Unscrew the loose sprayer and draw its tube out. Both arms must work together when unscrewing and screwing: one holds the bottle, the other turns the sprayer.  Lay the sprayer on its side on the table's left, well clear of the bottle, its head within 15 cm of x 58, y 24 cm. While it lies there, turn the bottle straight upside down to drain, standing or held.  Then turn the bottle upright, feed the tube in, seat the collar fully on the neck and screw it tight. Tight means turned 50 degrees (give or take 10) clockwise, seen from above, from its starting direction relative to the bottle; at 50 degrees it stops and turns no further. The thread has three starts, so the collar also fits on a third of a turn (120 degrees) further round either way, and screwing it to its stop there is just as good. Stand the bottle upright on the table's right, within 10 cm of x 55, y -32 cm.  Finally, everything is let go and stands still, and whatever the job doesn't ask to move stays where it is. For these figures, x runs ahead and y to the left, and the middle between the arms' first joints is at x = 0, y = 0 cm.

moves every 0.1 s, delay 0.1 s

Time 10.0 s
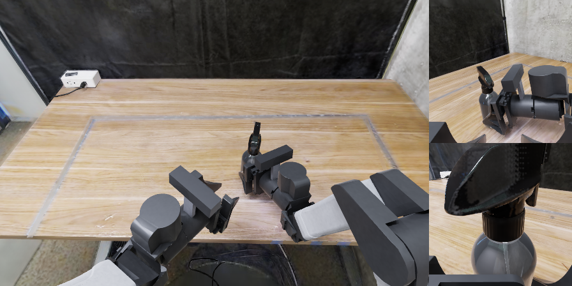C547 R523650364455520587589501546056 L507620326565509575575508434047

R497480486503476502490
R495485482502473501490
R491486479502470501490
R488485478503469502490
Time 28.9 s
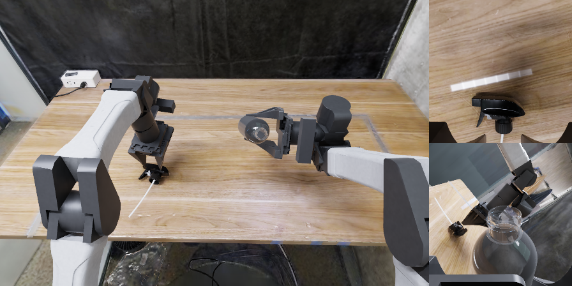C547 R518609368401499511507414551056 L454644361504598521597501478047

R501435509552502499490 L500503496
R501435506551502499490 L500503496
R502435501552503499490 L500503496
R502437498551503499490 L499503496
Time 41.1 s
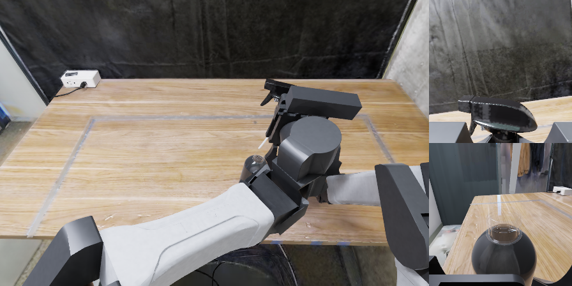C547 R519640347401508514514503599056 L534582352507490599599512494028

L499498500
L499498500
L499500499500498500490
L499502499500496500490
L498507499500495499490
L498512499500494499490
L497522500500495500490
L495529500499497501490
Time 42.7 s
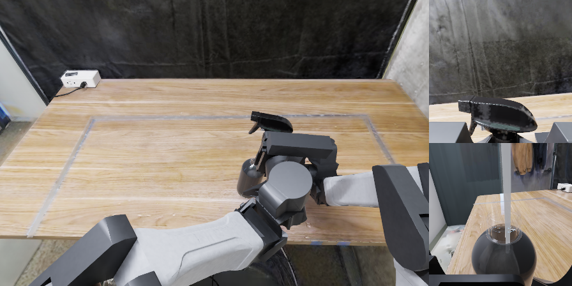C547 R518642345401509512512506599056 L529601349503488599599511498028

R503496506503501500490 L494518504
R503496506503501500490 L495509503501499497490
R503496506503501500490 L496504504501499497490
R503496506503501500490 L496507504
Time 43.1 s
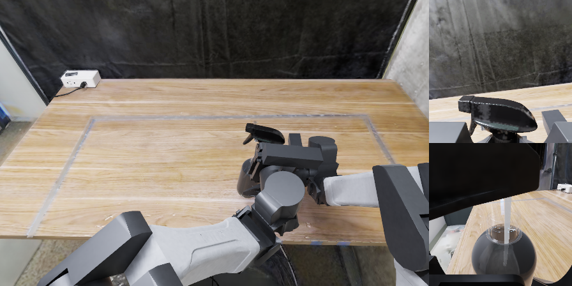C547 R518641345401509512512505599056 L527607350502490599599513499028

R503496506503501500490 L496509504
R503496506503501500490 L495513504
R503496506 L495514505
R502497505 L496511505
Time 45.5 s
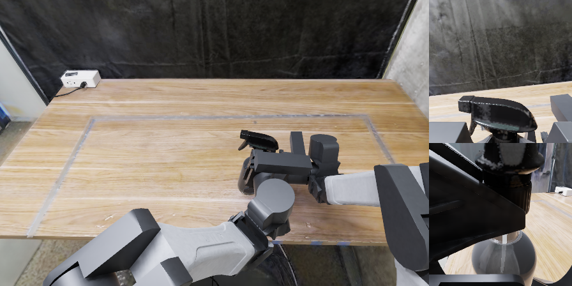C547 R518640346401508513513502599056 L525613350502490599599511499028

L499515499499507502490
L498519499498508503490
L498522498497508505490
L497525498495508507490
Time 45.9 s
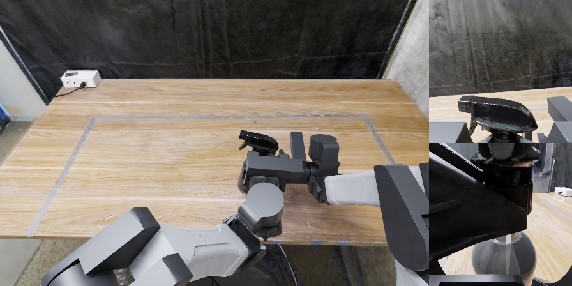C547 R518640347401509513513502599056 L525613350509485599600505492028

L498527498494508508490
L498527497493509510490
L499527497493510511490
L499526497492512511490
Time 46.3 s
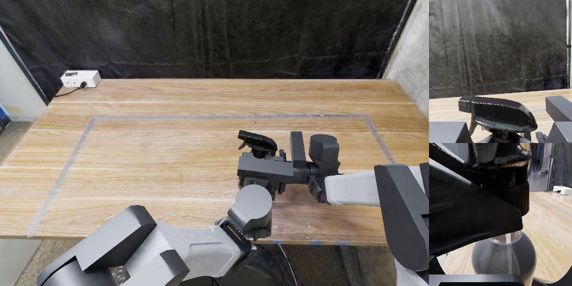C547 R519641347401509514514502599056 L525613351516483597599503484028

L499524497492513511490
R499499498 L500521497492516511490
R499499498 L500517497493518510490
L501509497494522507490
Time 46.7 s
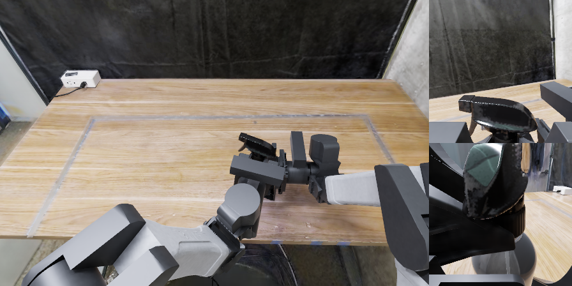C547 R519641347401509514514503599056 L525617350530487595595508471028

L502506497494525506490
L503505496494527505490
R499500498 L503504496494527505490
R499500498 L503504495494528504490
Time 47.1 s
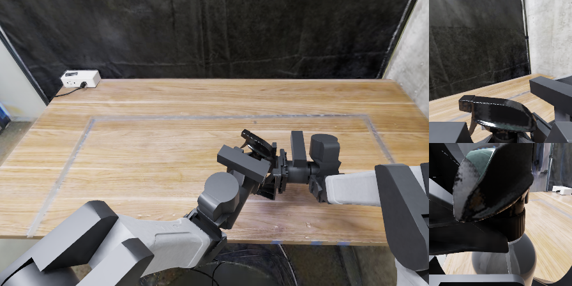C547 R519640347401509515515503599056 L526617351552491585585509449028

R499501498 L502503494494528504490
R499501497 L502503494494528504490
R500501498 L502503494494528505490
R500501498 L502503495494528504490
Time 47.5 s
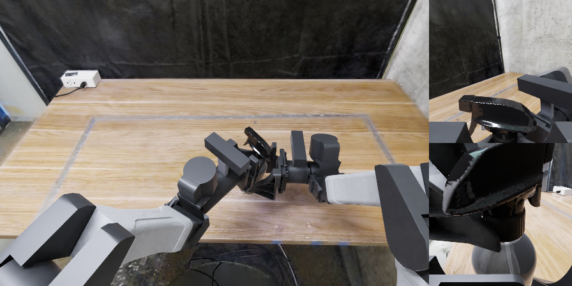C547 R519640347401509514514502599056 L526617350573493568568507427028

R500501498 L503503495495528504490
R500502499 L503503496495528503490
R500502499 L503504496495528503490
R500502499 L503503495495528502490
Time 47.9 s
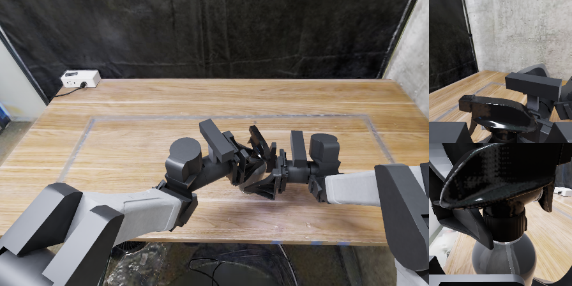C547 R519640347401508513514502599056 L527617349589497545545505411028

R500502498 L502503495495528502490
R500502498 L502503494496528502490
R499502497 L501503494496528502490
R499502496 L501503493496529502490
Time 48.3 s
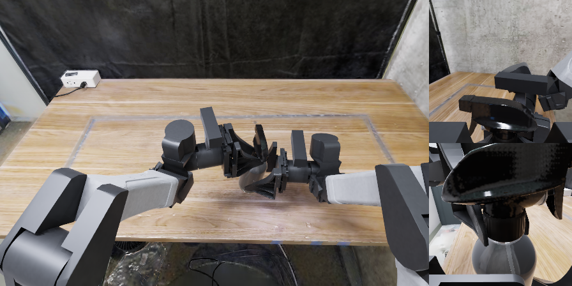C547 R519640348402509515515502599056 L527617349598498520520502402028

R499502496 L500503492496529502490
R498502495 L499502493497521502490
R497502494498497501490 L498502492497513502490
R497502493498497501490 L498502493498507502490
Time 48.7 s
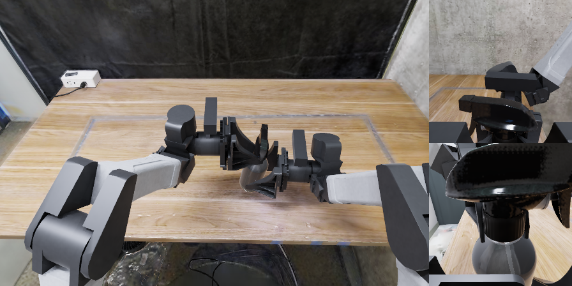C547 R520640349402509516517501599056 L528617349600498498498499400028

R497502493498497501490 L498502494499506501490
R497502494499497501490 L498502494499506501490
R497502494499497501490 L498502494499506501490
R497502494499497501490 L498502493499506501490
R497502494499497501490 L498502493499506501490
R497502494499497501490 L498502494499506501490
R497502494 L498502494499506501490
R497502494 L498502494499506501490
R498502494 L498502494499506501490
R498502494 L498502494499506501490
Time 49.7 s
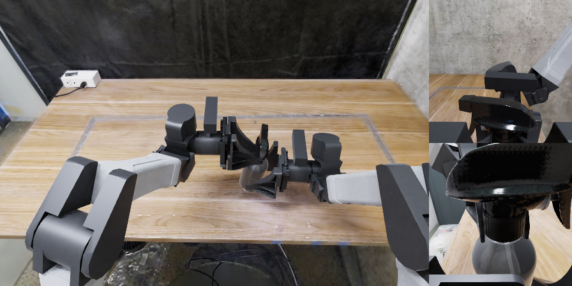C547 R520640348402509516516501599056 L528617349600499498498499400028

R497502494 L498502493499506501490
R498502494 L498502493499505501490
R498502494 L498502494499504501490
R498502495 L499502494499504501490
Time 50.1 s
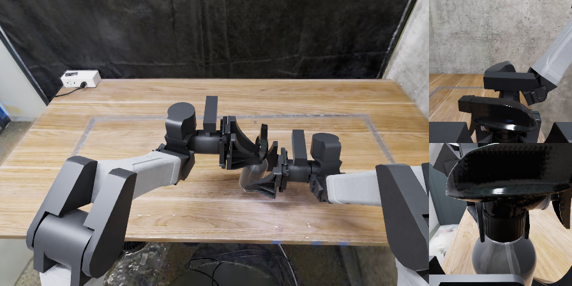C547 R520640348402509516516502599056 L528617349600499496496499400028

R498502494 L499502494499504500490
R498502495 L499502494499503500490
R498502495 L499502494499503500490
R499502495 L499502494499503500522
R499502495 L500502494499503500522
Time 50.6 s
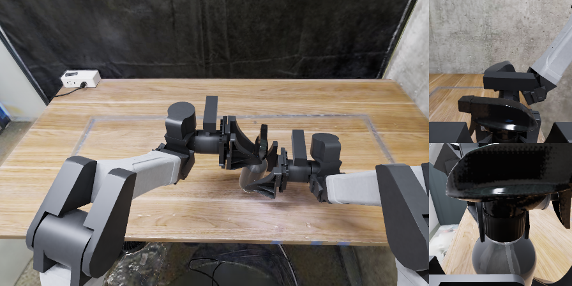C547 R519640348402509516516502599056 L528617349600499495495499400029

R499502495 L500502494499503500521
R500504500
R501506504499504498490 L502499503
R501506505499504498490 L502499505500496500500
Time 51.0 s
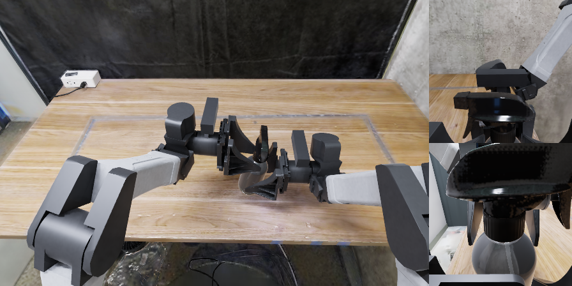C547 R519639346401506510510502599056 L527618346599499488488498401050

R501506505499504498490 L502499506500495500500
R501506505499504498490 L502499507500495500500
R501506505499504498490 L503499507500494500500
R501506505499504498490 L503498507500494500500
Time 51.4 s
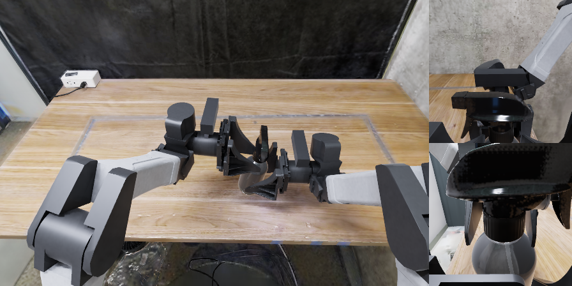C547 R519639346401506510510502599056 L527618345599499487487497401050

R501506505499504498490 L503498507500494500500
R502506505499504498490 L499498508500494500500
R502506504499504499490 L495498508501494500500
R502505503499503499490 L485498508500495500500
R502504502 L477498508500495500500
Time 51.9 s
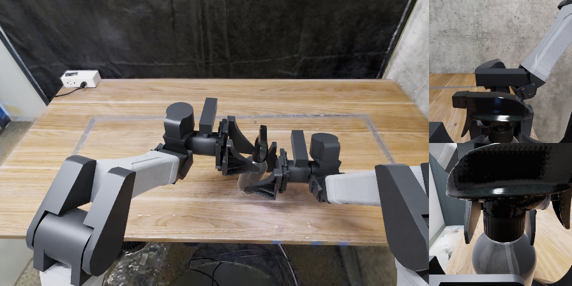C547 R519639346401507512512502599056 L526618346599500488488497401050

R509505504499505499490 L468496507500493501500
R515506507498507499490 L464494504500492502500
R528506512498512498490 L462485500501489504500
R539506517498517498490 L462474498504487505500
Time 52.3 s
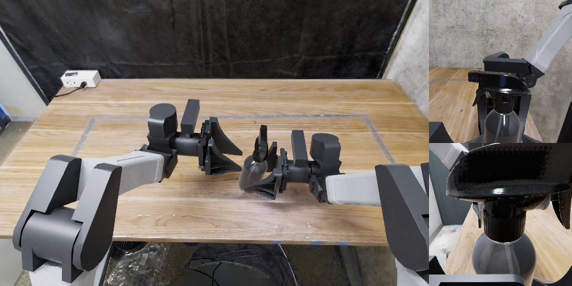C547 R520640347401508514514501599056 L514621348600501492492493401050

R540505517498517498490 L470471497505488506500
R541503518499518498490 L470475497504487508500
R540499519500518498490 L468483497502485510500
R539498519500518498490 L466487499501483511500
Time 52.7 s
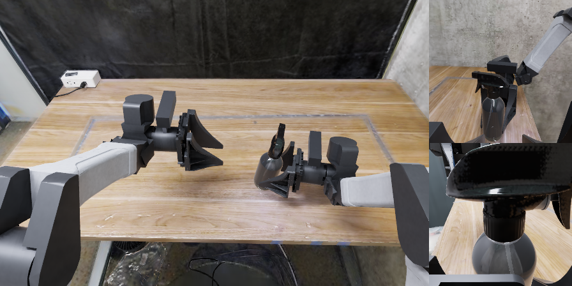C547 R531642352405511530530503595056 L503613347600504499500496400050

R543498520500519498490 L464483501502482511500
R545497521501520497490 L464480502503482512500
R543497520500519498490 L468481502503484512500
R544498520500520498490 L474484502504486511500
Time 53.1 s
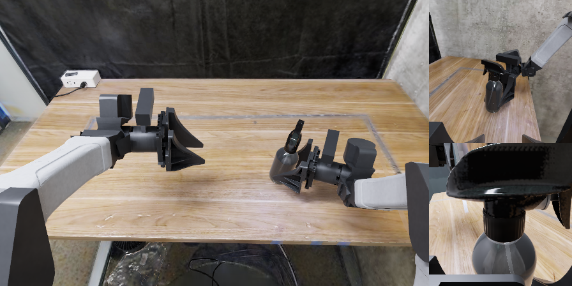C547 R544643359412513546547503588056 L492610346599511512513494401050

R545498520500520498490 L480487502504488510500
R544498520500519498490 L484490501503490510500
R546499521500520498490 L489492503504491508500
R547499522500520498490 L493492504504493507500
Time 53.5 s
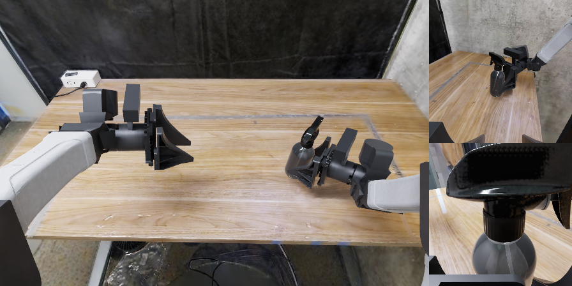C547 R556644364422516561562503578056 L486608345597515518519493402050

R545498523501519497490 L495492504505494507500
R545501524501519498490 L496492504505494506500
R543505523501517498490 L496491505505494506500
R533508518500514499490 L497490505506494506500
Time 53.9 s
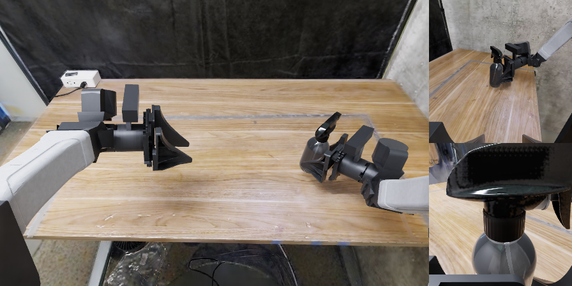C547 R568643369434518573575500567056 L486608345597517519520492402050

R526516513499510500490 L496490505506494506500
R519520509499507500490 L496490505506494506500
R514518507499504500490 L497490505506494506500
R514517506500504501490 L497490505506494506500
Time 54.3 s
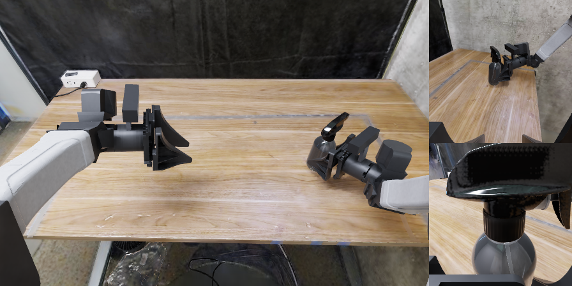C547 R573647372441519578580500560056 L486608345597517519520493402050

R513513507501503500490 L497490505506494506500
R513512507502503500490 L497490505506494506500
R512509506 L497490505506494506500
R511509506 L497491504505495505500
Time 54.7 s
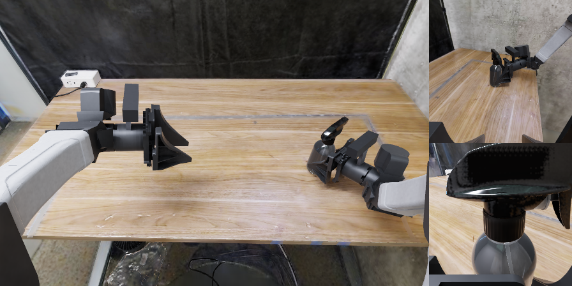C547 R575651373442519579580500559056 L485608345596517520521494403050

R511509505 L498495505504496505500
R510506505 L498497505503496504500
R509503503 L498497505503496504500
R508503502 L498497505503496504500
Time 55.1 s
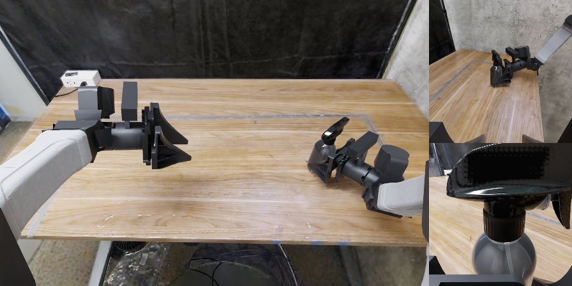C547 R575651374442518579581499559056 L485607345596518521522495403050

R508503502 L498497505503496504500
R508503502 L498497505503496504500
R508503502 L498497505503496504500
R508503502 L498497505503496504500
R507503502 L499496504503497504500
R504504502 L499496503503498503500
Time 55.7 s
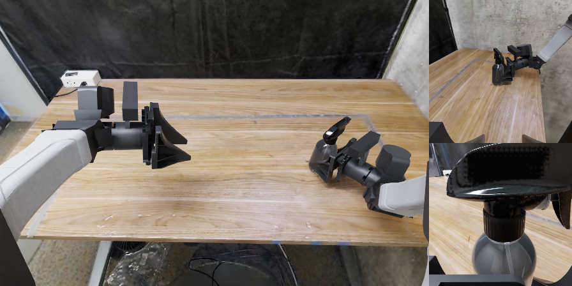C547 R577651374443518580581498558056 L485607346595519523524496403050

R501505501 L500496502502499502500
R499505500 L500498501
R499503499
R499503500
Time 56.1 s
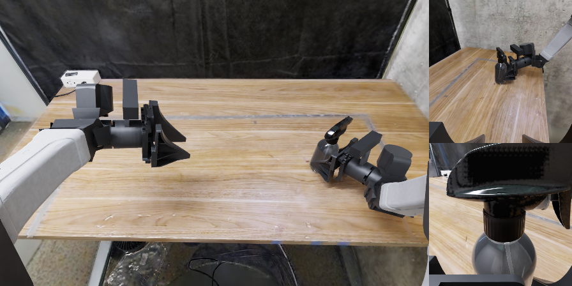C547 R578651374443518580582499558056 L484606346595521524525498403050

R499503499
R499503499
R499503499
R499503499
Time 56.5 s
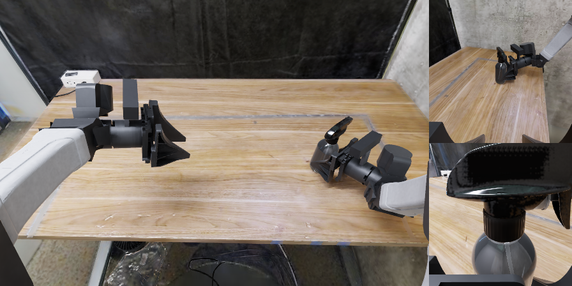C547 R578651374443518580582499558056 L484606347595521525526498403050

R499503499
R499503499
R499502499
R499503499
R499502499499500500520
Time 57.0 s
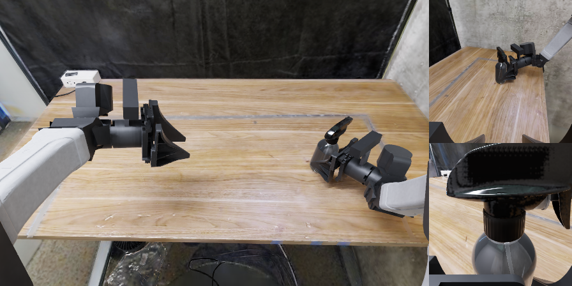C547 R578651374443518580582499558056 L484606346595521525526498403050

R499503499499500500520
R499502499499500500519
R499502499
R499502499
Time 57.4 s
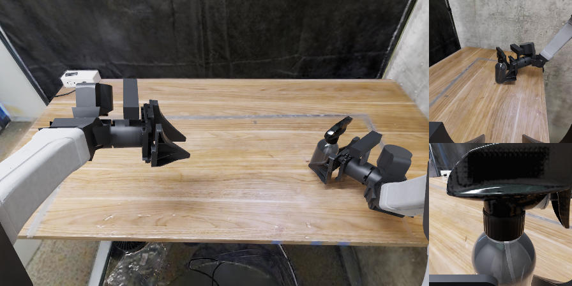C547 R578651374443518580582499558075 L484606346595521525525499403050

R499502499
R499502499
R499502499
R499502499
R499502499
R499502499
R501501497
R504500494
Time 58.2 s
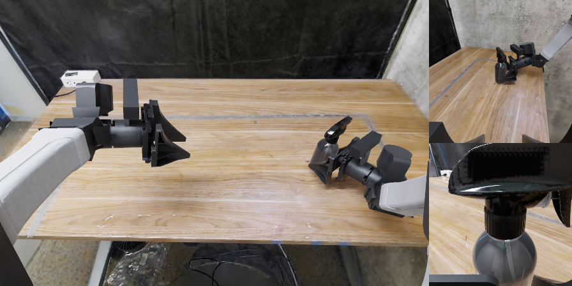C547 R578651374444518580582500558075 L484606346595521525525499403050

R508497487498500500500
R513495480
R517491472497499499500
R517483468498498499500
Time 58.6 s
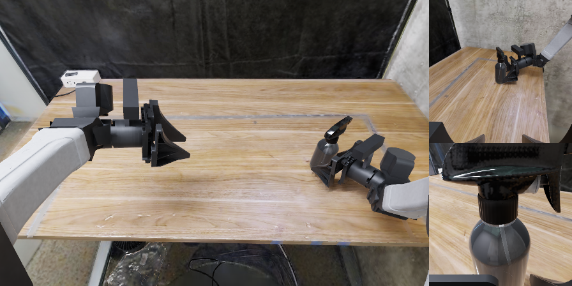C547 R581654371445521581583502556075 L484606346595521525525499403050

R517471466498497496500
R515468466497496495500
R510473471497496495500
R510476467494496495500
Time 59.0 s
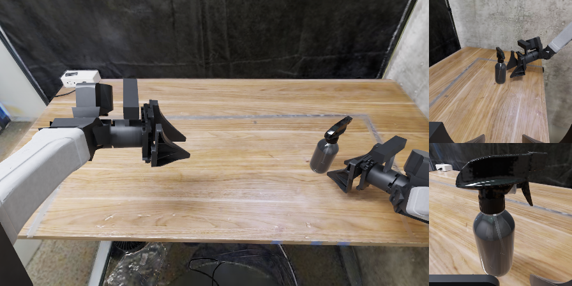C547 R589647363447526581584501554075 L484606346595521525525499403050

R512478462490496495500
R510481467491496496500
R507482477495496496500
R502487484498496497500
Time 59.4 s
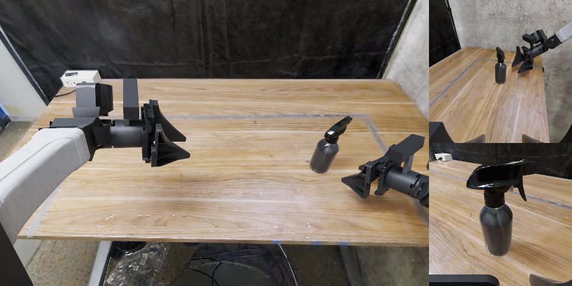C547 R594643355449536578584503554075 L484606346595521525525499403050

R498492486499496498500
R497490491501496499500
R500486496503497498500
R500483499504498498500
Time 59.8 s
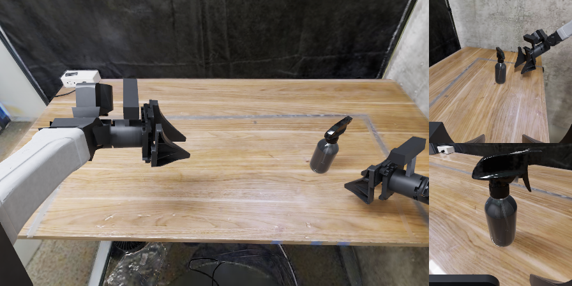C547 R594645351447541574583505556075 L484606346595521525525499403050

R500482501505498498500
R501481502506498498500
R501481502506498498500
R501481502506498498500
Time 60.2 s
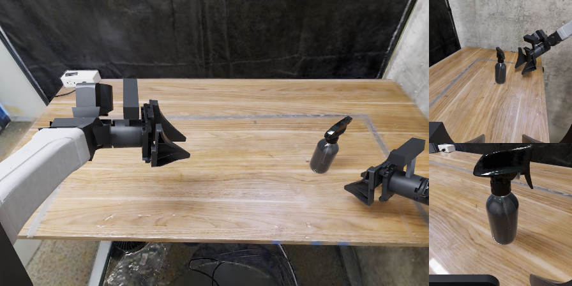C547 R594646350447542574582505556075 L484606346595521525525499403050

R501481502506499498500
R501480503506499499500
R501481502506499499500
R501480502506499499500
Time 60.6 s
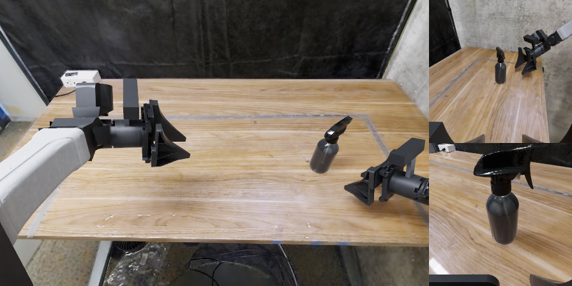C547 R594646350447542574582505557075 L484606346595521525525499403050

R501480503506499498500
R501480503506498498500
R501480503506498498500
R501481502506499499500
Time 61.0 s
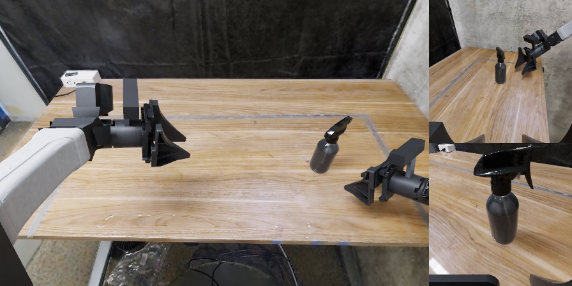C547 R594646350447542574582505557075 L484606346595521525525499403050

R501481502506499499500
R501481502506499499500
R501481502506499498500
R501481502506499498500
